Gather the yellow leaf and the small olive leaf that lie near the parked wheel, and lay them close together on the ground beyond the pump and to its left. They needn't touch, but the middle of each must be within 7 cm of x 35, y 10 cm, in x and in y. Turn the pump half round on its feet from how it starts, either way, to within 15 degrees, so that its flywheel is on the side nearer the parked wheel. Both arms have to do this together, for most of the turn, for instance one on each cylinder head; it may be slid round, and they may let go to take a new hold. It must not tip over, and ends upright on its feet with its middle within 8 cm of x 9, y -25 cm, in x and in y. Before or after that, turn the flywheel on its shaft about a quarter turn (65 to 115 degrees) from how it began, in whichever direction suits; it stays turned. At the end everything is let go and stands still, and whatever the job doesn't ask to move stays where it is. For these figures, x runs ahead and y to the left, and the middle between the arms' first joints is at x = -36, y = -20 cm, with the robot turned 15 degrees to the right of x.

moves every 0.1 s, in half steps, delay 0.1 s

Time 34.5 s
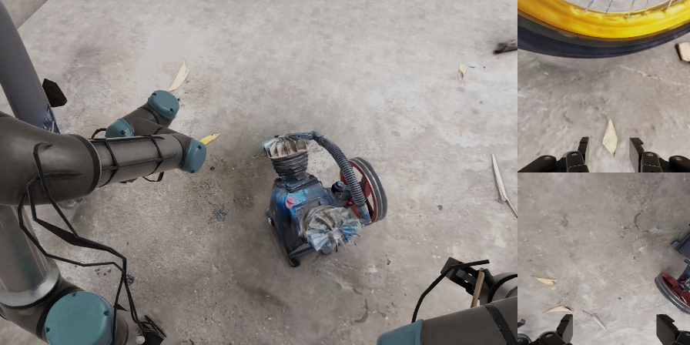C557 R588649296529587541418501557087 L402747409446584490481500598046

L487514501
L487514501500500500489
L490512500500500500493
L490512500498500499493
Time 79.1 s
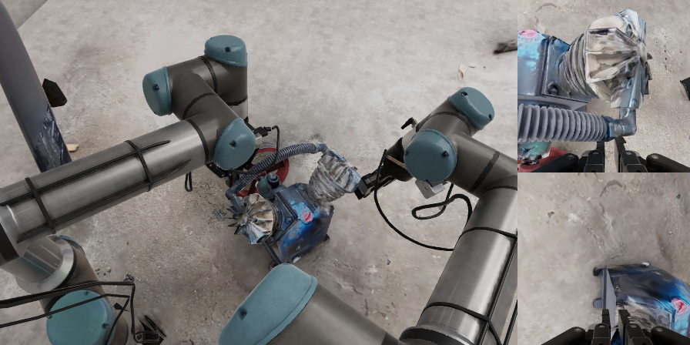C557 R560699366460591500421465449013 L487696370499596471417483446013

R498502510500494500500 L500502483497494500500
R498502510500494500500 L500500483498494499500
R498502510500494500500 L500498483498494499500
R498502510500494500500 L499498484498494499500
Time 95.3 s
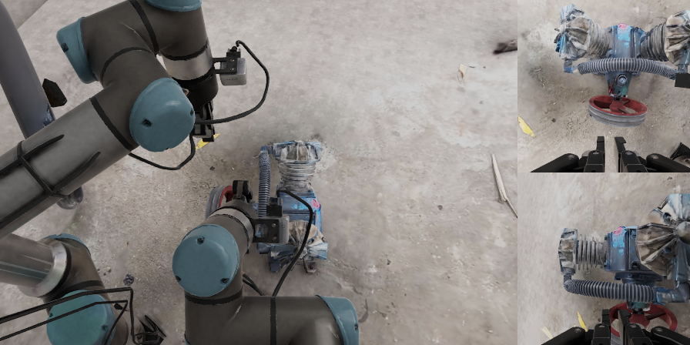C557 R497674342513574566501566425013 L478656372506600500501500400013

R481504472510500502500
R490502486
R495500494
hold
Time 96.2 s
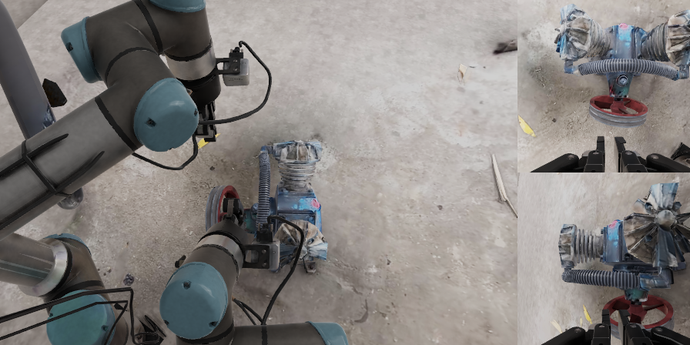C557 R494675337512570570500571429013 L479656373505600501501501400013

L738576596516498519500
L702568578513498516500
L731592574517500517500
L748614564517500517500
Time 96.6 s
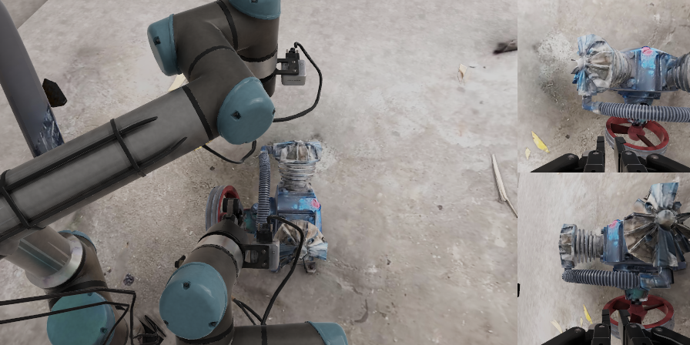C557 R493675337512570570500571429013 L500662382498600505501505400013

L699596547515500513500
L708612538515500513500
L690612528516500511500
L660598519513500509500
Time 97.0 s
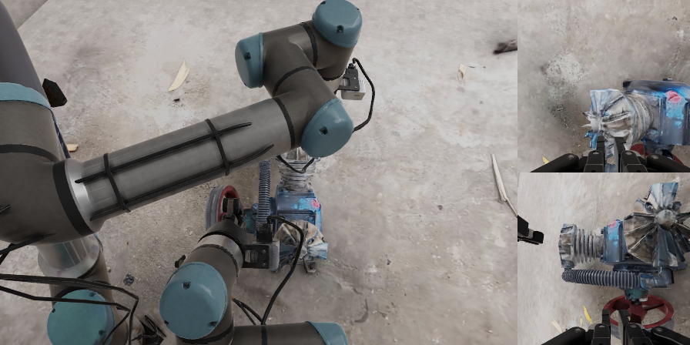C557 R493675337512570570500571429013 L528676390491599512501512401013

L614572512510500507500
L571544506507500505500
L539524503
L520512502
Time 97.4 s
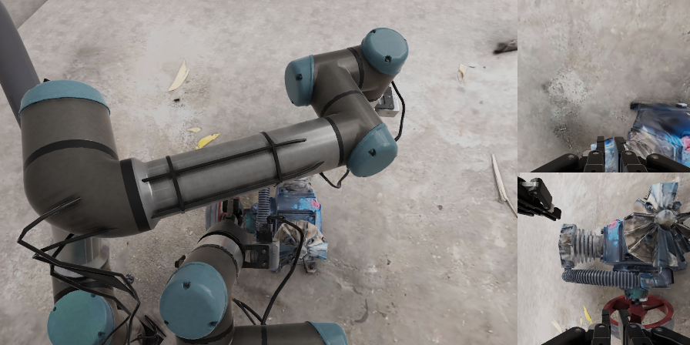C557 R493675337512570570500571429013 L544685392488598517500517401013

L510506502
L506502502
hold
hold
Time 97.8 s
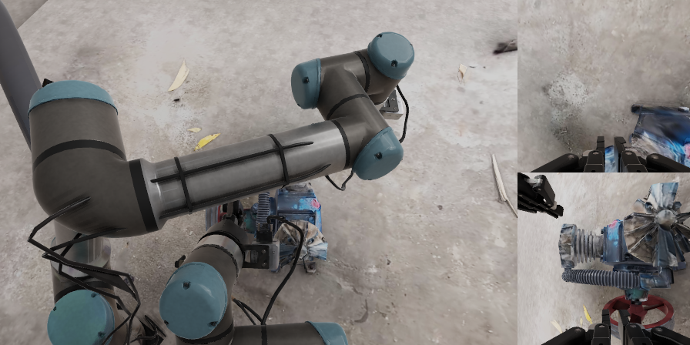C557 R493675337512570570500571429013 L545686392487598517500517402013

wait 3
R501508498 L500504497
R504518498 L499508494
R502526497 L499512492498502499500
R503534495500502500500 L497516490
R503538495 L497516490
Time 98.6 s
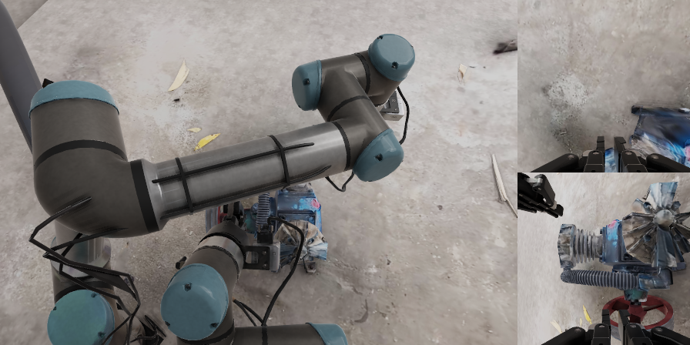C557 R494676337512570570500571429013 L546687392487598517500518402013

R503538495 L497518490500504500500
R503540495500504500500 L497518490
R503540495 L497518490
R503540495 L499518492
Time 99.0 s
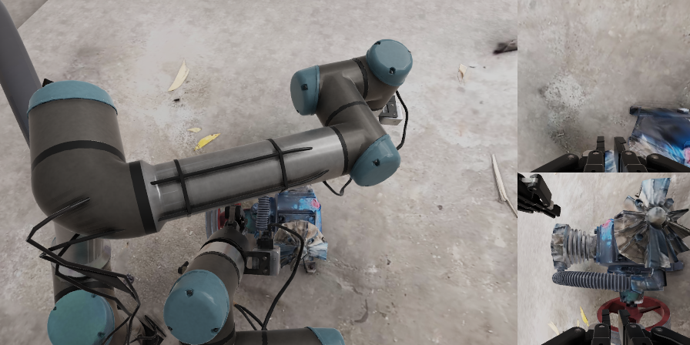C557 R494680337513570570499571429013 L546689391488598517499517401013

R502540494500504500500 L499518492500504500500
R502538494 L499518492
R502538494 L496516492
R501530496 L496514495
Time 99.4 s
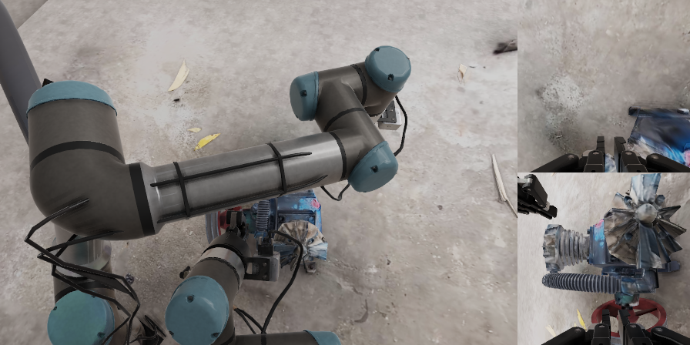C557 R495684336514570570498571430013 L546691390488598517498517402013

R502528497 L495512497
R502526497500502500500 L493512500
R502526497 L493510500500502500500
R504524498 L492510501
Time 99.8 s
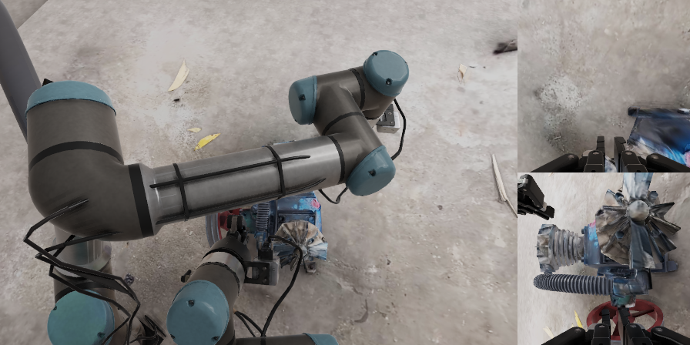C557 R495688336514570570498571430013 L545693389488598518497517402013

R506524499 L492510501
R504522501500502500500 L492510501
R506518502 L493508503500502500500
R505516503 L493508503
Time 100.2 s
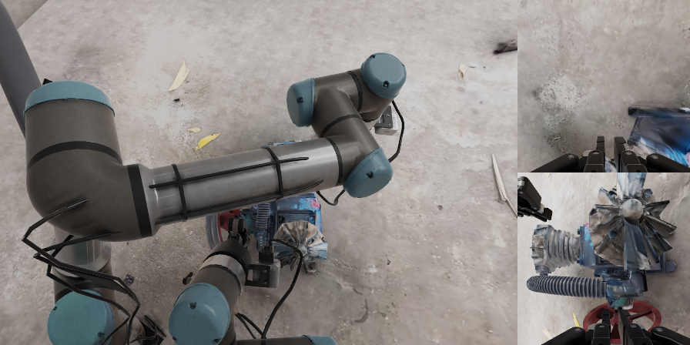C557 R495690336515570570497571430013 L545694389488598518497517402013

R507514505 L493506503
R507512505 L493506503
R507512505498502499500 L493506503
R505510506 L494506501
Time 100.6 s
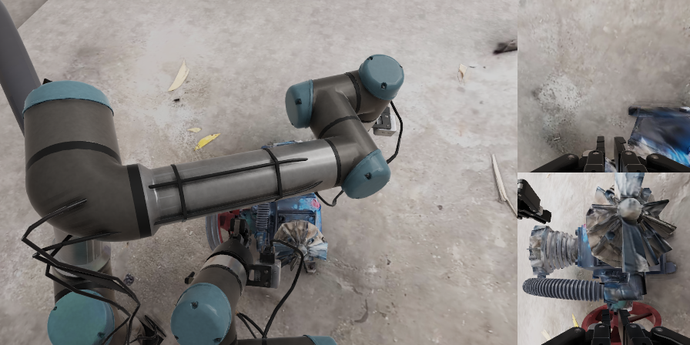C557 R496692336515570570497571430013 L544695390488598518496517402013

R505510506 L494504501
R505508506 L494504501
R505506506 L494502501500502500500
R504504505 L494502501
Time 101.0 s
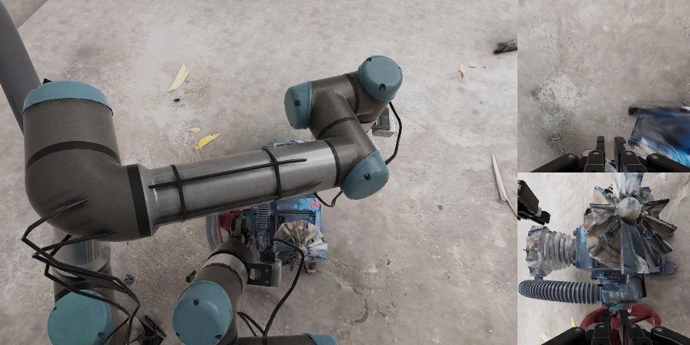C557 R496693337516570569497571429013 L544696390488598518496517402013

R504504505 L494502501
R504504505 L494504501
R504506505 L494504501
R505506503502502501500 L496504502
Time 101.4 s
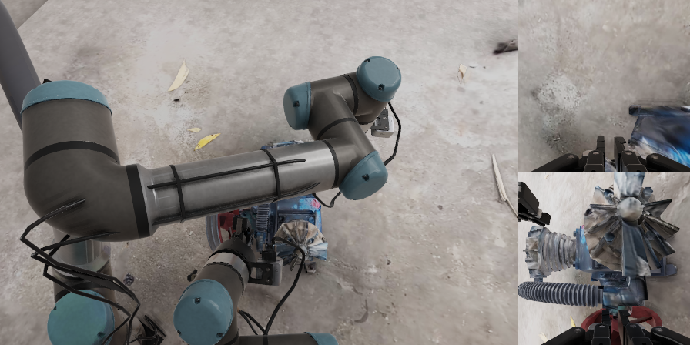C557 R497693338516570569497571429013 L544697390489598518495517402013

R505506503 L496504502
R505508503 L496504502
R505508503 L494504501
R503508502 L494502501
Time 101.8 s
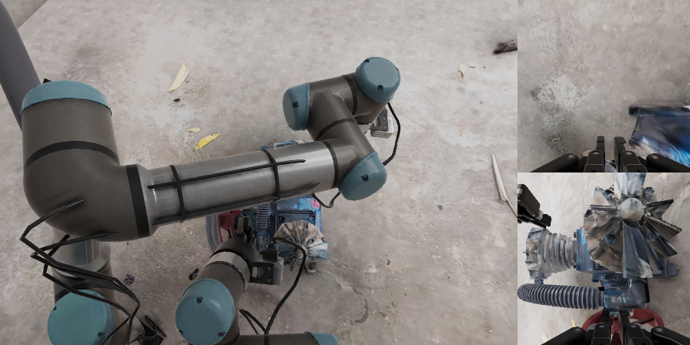C557 R497694338516570570496571430013 L543697390489598518495517402013

R502506501 L496502502
R502504501
R501504498
hold
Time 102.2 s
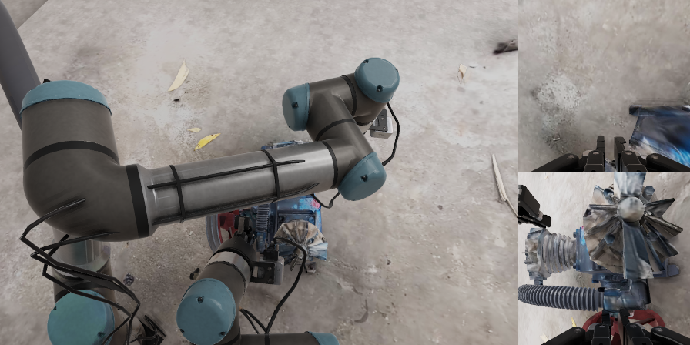C557 R498694339516570570496571430013 L543697390489598518495517402013

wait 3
R502502497498498499500 L497500500
R505504496 L493500503500498500500
R506504495498494499500 L491500506500494500500
R510504492500492500500 L490502508500492500500
R514504490500488500500 L488502511500488500500
R518504488500486500500 L485504511500486500500
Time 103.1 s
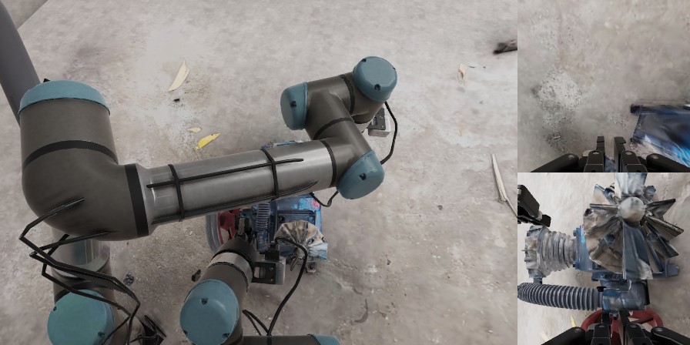C557 R498694338514570570498571430013 L542698391488598518497517402013

R522504486498484499500 L484504513500482500500
R523504484498484499500 L481504513500480500500
R527502482498482499500 L476504517500478500500
R527502482498480499500 L472506519499476502500
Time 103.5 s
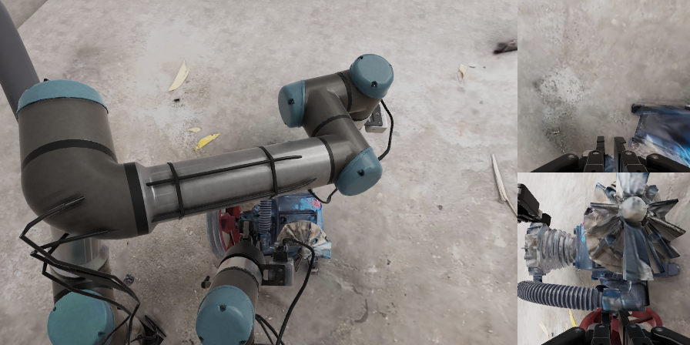C557 R499695337509570571503571430013 L540698392488598517503517402013

R528502481500478500500 L472506519499476502500
R527500482500478500500 L470506518499476502500
R525500486500480500500 L474506516499478502500
R524502487500482500500 L475506514500480500500
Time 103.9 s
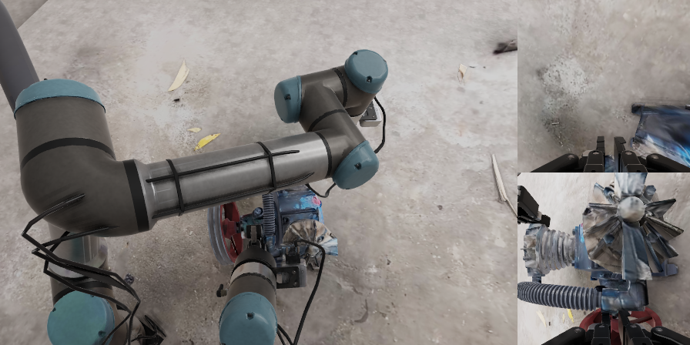C557 R502695335503570571508571430013 L538698394486598516512517402013

R522502489501484498500 L476506513500482500500
R521502491501484498500 L478506511500484500500
R520502492501486498500 L479506509500486503500
R519502494500488500500 L479504509500486503500
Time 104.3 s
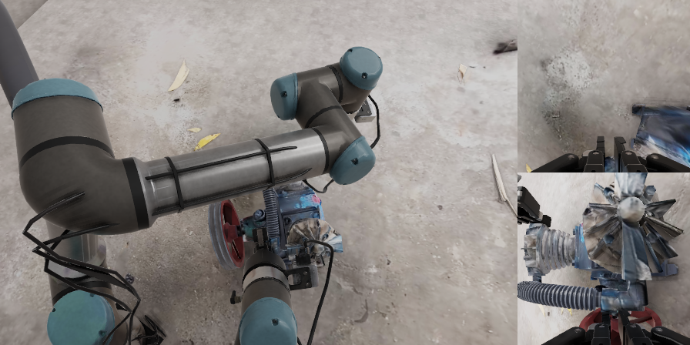C557 R505695333497570571515571431013 L535699396485598514520517404013

R518502495500490500500 L481504509500488503500
R518502495498490499500 L483504507499488502500
R515504496498492499500 L483506507499488502500
R515504496498492499500 L484506506499490502500
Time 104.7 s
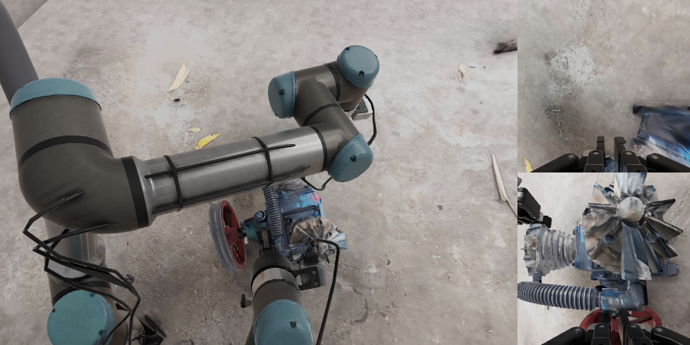C557 R506695333493570571518571432013 L533699397484598514525517405013

R513504495500492500500 L485506504499490502500
R512502496 L488506504499492502500
R511502495 L488506504499494502500
R511502498500496500500 L488506504499494502500
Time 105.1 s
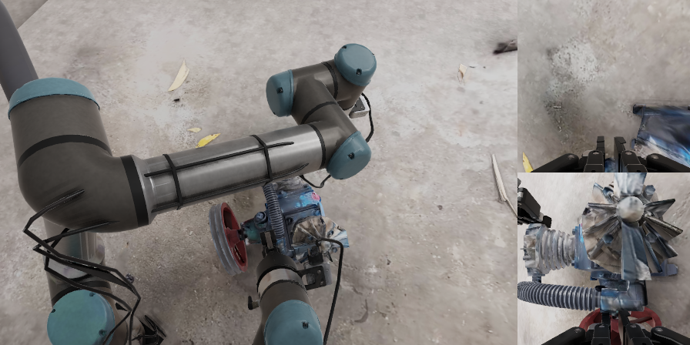C557 R507695332491570571521571433013 L532699397484598513528517406013

R511502498 L489504502499494502500
R511504498498496499500 L489506502500494503500
R511502498498496499500 L489504502500494503500
R511504498498494499500 L489504502500494503500
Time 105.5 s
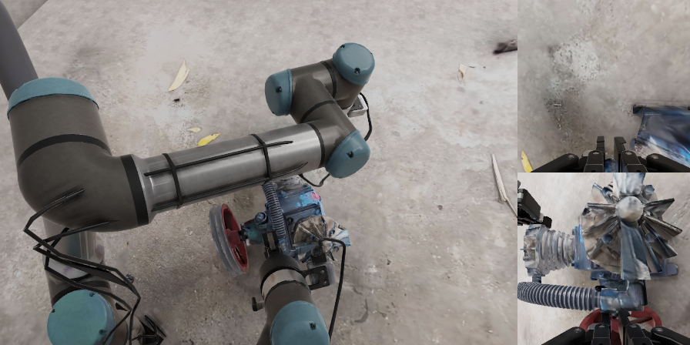C557 R508695332489570571522571433013 L531700398484598513531517406013

R511502498 L488504504499494502500
R511500498 L486504502499494502500
R511498498501496498500 L488504504500494500500
R512498496 L489504502500494500500
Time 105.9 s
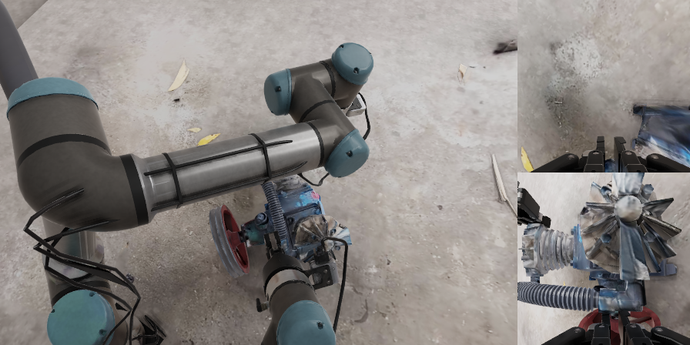C557 R509695332487570570523571433013 L530700398483598512533517407013

R508498499501496498500 L489504502
R508498499 L492504501
R504500501 L493504500
R504502501 L494504501
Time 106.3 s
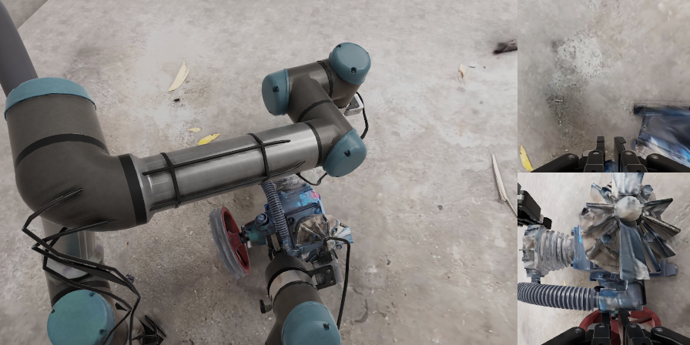C557 R510695331486570570525571434013 L530700399483598512535517408013

R503504502 L496504499
R500500500 L500500500
hold
R498500499 L502500501
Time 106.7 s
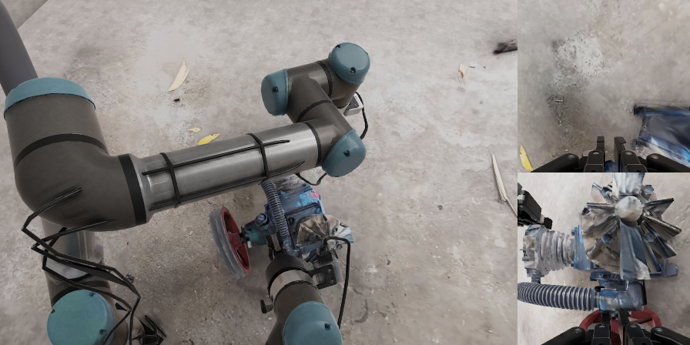C557 R510695332486570570525571434013 L529700399483598512535517408013

R497500498 L504500501
L506502502
L506502502
L504502501
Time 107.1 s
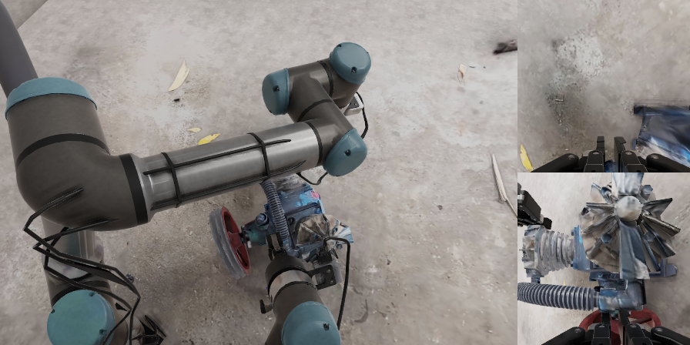C557 R510695331487570570525571434013 L529700399483598512535517408013

L504502501
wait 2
R486480495 L515480506
R472460490 L529460511
R466424500500500500526 L536424501501500498526
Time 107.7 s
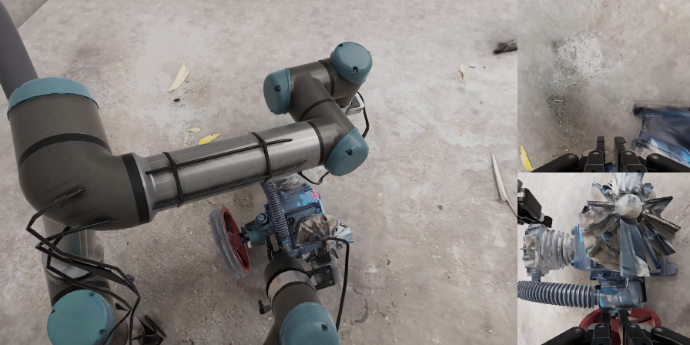C557 R509695331487570570525571434013 L530700399483598512535517408013

R462392512500500500526 L541396487501500498526
R466390520500500500539 L535394478501500498539
R473394525500500500539 L528398473500500500539
R482424519500500500527 L518428478500500500530
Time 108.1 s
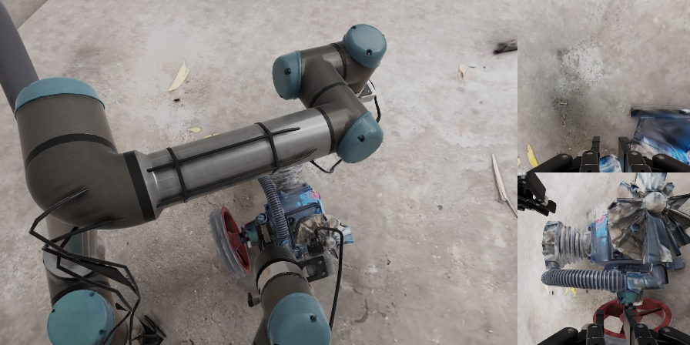C557 R505684332487570570525571434031 L535689399483598512535518408029

R490450515500500500514 L511452484500500500516
R494472508 L507474490500500500506
R498486506 L503486495
R500494503 L502492497
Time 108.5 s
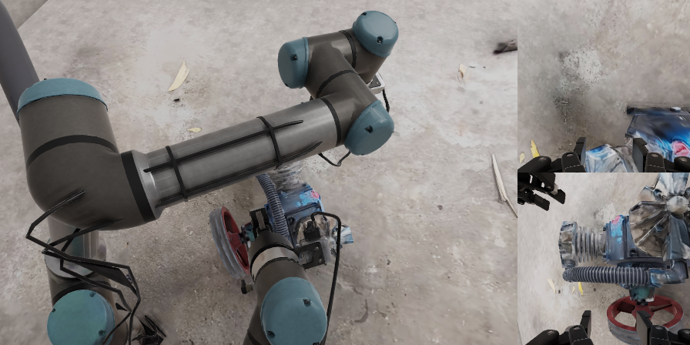C557 R503677334487570570525571434052 L536683397483598512535518408052

R500496503 L501496498
L501496498
hold
hold
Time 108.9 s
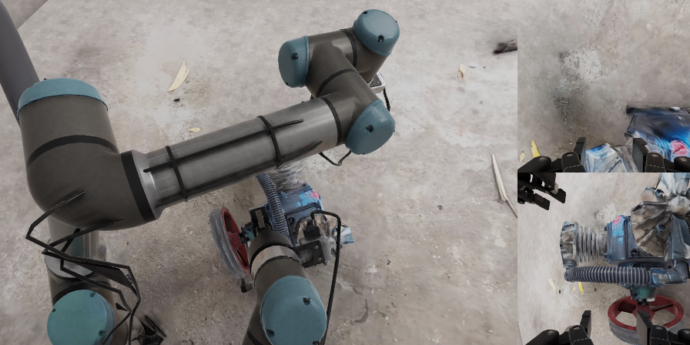C557 R503677334487570570525571434052 L536682396483598512535518408052

hold
hold
hold
hold
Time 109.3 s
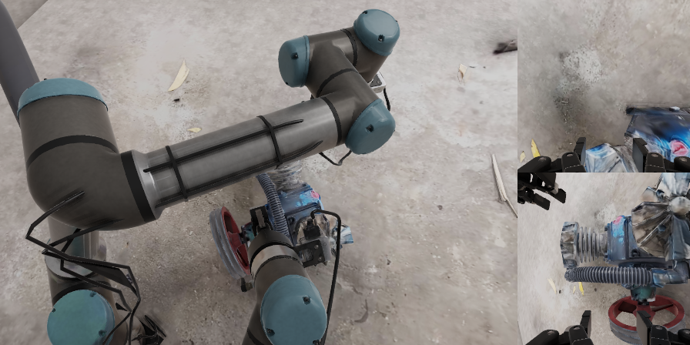C557 R503676334487570570525571434052 L536682396483598512535518408052

hold
hold
hold
hold
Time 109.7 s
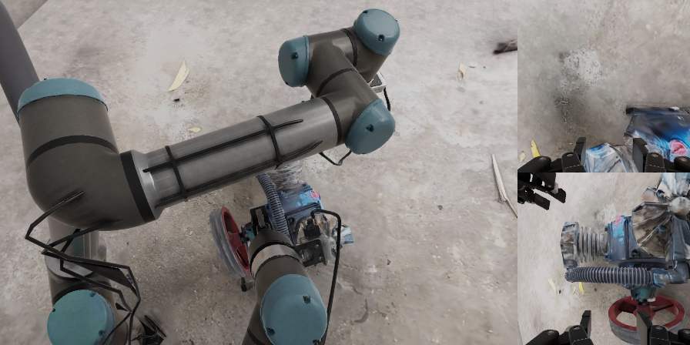C557 R503676334487570570525571434052 L536682396483598512535518408052

hold
hold
